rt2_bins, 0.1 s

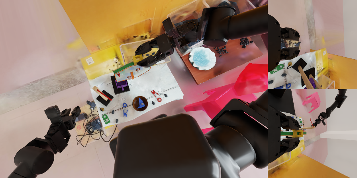R 416 -131 349, 17 85 -50, 98 -20 1, 33. L 398 308 131, 63 -13 -77, -21 -98 0, 27. Camera 158 26 900, 24 -13 -96, -45 -89 1

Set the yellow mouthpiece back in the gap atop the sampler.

0 128 128 128 128 128 128 172 128 128 128 128 128 128 167
